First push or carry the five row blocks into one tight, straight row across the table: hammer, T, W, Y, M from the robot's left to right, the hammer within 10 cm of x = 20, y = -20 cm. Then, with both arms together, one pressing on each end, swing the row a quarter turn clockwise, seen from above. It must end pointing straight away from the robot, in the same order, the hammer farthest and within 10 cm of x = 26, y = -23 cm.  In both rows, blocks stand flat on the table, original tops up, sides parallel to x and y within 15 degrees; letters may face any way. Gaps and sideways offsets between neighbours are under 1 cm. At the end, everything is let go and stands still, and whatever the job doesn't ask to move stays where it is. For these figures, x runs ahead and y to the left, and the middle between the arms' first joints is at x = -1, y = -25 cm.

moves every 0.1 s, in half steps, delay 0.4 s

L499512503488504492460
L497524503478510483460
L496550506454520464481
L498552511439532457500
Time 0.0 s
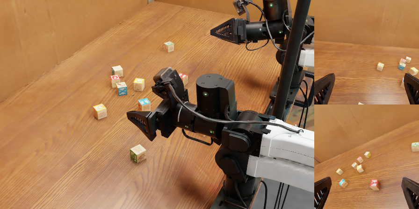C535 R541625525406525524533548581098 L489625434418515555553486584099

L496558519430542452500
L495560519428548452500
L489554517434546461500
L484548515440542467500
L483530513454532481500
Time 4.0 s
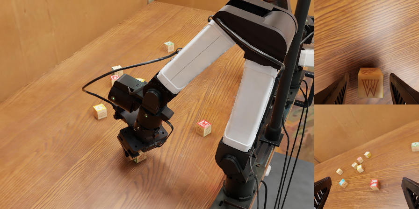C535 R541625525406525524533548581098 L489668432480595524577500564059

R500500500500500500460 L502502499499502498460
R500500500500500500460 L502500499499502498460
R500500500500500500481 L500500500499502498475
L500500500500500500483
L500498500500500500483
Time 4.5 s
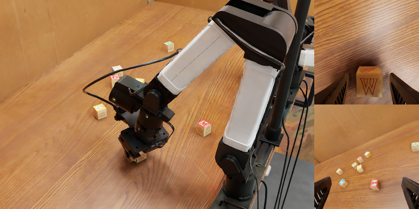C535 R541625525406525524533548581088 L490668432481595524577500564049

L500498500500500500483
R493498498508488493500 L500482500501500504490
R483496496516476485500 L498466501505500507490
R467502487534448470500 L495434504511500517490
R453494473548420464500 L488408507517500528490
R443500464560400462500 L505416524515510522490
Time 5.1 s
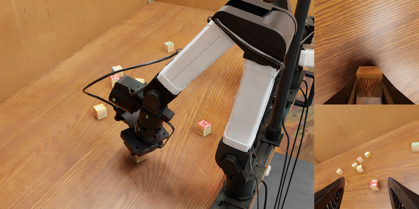C535 R541625525406526524534548581059 L490668432481595523577499564030

R439504459566388466500 L528440539509522512490
R439510463570386469500 L563458574504544505490
R439514474573386472500 L582452602507560506490
R436524479574384474500 L593452619507568508490
R433530487572386475500 L598458623509570507490
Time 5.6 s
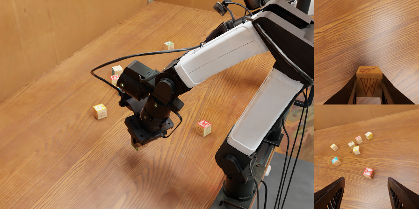C535 R535634525415553498516528595059 L492658433474593528578503562030

R439542498569396478500 L602468622506570504490
R446548504563406480500 L605480618503570501490
R460542507548430486500 L608488619504572500490
R469534510538450492500 L611492622506572500490
R480514510523470498500 L603496617509568501490
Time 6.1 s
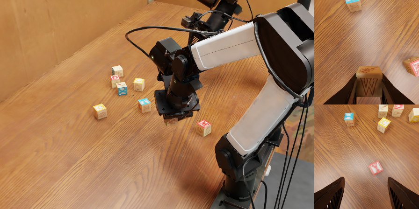C535 R525643520452582470452504588059 L512654451489593536597503522030

R487502505513482501500 L595498607508562499490
R488492502508490503500 L567500581508546499490
R489492498503492503500 L547500561510534498490
R488490496503494503500 L526494539510520498490
R488490496501494504500 L513486529510514498490
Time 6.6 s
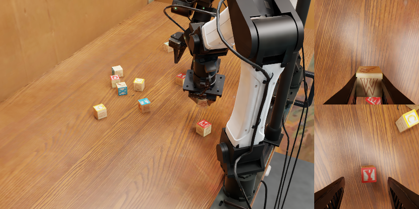C535 R520652521471593477424492564059 L534656472507594533596502474030

R490492497 L507482525510508498490
R495496498 L506480526510506498490
R497498497 L505480524510506498490
L505480524510506498490
L505484518508504499490
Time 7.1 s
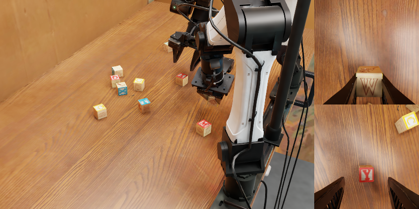C535 R519651522471593479422490561059 L541659478513594531591501458030

L504492509
L504496505
L501496504
hold
hold
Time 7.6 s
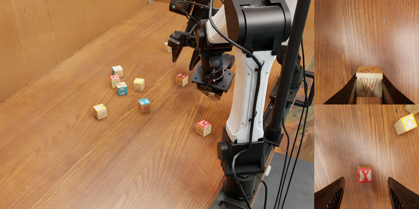C535 R518651522471593479421489561059 L541657480514593534590502456030

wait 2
R498516501499500496500 L498514501497500499490
R498530501499500492500 L496530501494500500490
R501548502498500488500 L497546497489500500490
R501556502499500487500 L498554494487500499490
R498554505500502489500 L498548494489500500490
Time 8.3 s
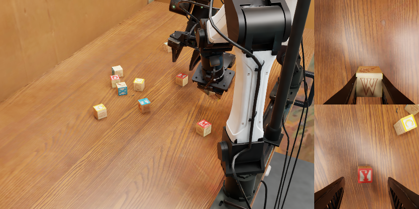C535 R518651521471593478421489561059 L542657481514593535590503456030

R500550504501502491500 L497542493489498500490
R498536507502502495500 L497530493492498501490
R500526506 L497524493494498500490
R500516506 L496516495
R502512506 L497512493
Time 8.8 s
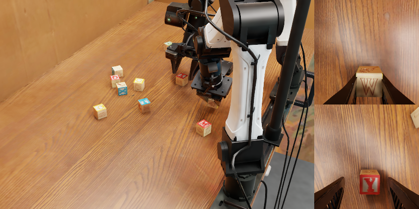C535 R519661521480595475420499560059 L542664481515594530590500456031

R506510504 L497510493
R506508504 L497510493
R506508504 L497510493
R506508504 L497510493
R508508503 L497508493
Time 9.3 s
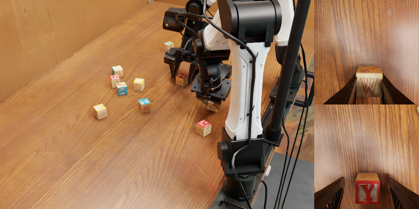C535 R518665521481595475420500560059 L542667481515595529590499456031

R509508501 L498506494
R509508501 L496504495
R508506499 L498504494
R506504500 L498504494
R502502499 L498504494
L498504494
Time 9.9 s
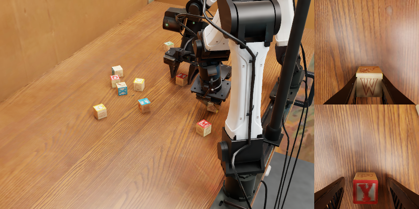C535 R518665522480595476420498560059 L542667481516595528590498456031

L500504496
L500502496
L500502496
hold
hold
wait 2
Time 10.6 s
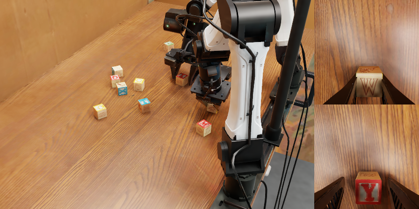C535 R519666521481595476421499561059 L541668481515595527590499456031

R500498500499500498460 L501498502500500500529
R500498500499500498460 L501498502500500500529
R498498501500500500475 L498498501500500500519
R496498501500500500484
R498498501500500500484
R498498501500500500484
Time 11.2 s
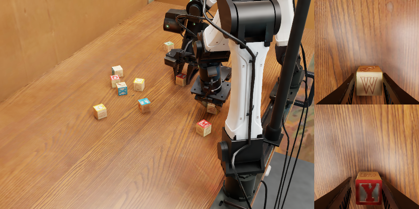C535 R519666521481595476421500561033 L542668480515595527590498456048

R496496501 L501484502503500501500
R496496501 L501468502506500500500
R496496501 L500438504513500501500
R496498501 L499408509522500502500
L474408510520488501500
L448424509513474499500
R500482500501500504490 L394442508506446498500
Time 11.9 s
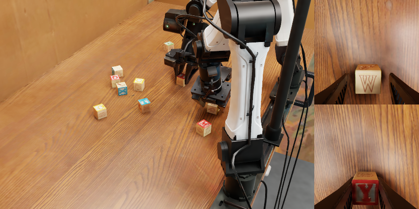C535 R519666521481595476421500561029 L542667480515595527590498456058

R500466500502500506490 L351442514506424500500
R496434501504500516490 L321450515506410500500
R489402504506500526490 L314462511506406500500
R507402485505496524490 L331488505502410499500
R529420465500492517490 L348510500499418496500
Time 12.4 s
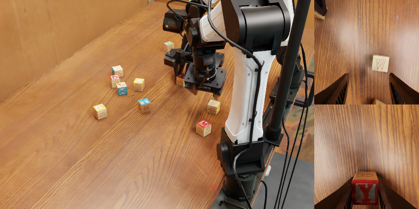C535 R519666521482595476421501561029 L532655480510594533596500471058

R575450422498486511490 L389516502499438498500
R616476385494478507490 L414514505503454501500
R626502377493478503490 L449504507503472503500
R614518390491482504490 L469494508503484503500
R588534421492490501490 L478488509506490504500
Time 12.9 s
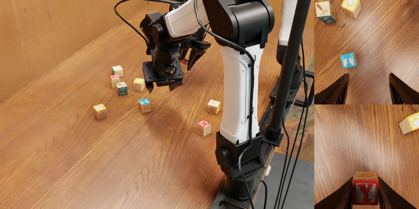C535 R521651519473594479420491559029 L501653482491594533596499527058

R561538447494496502490 L478486510506494504500
R532526473 L480488510504496505500
R521516488 L481488507503496503500
R509508496 L485490506
R509506496 L491494504
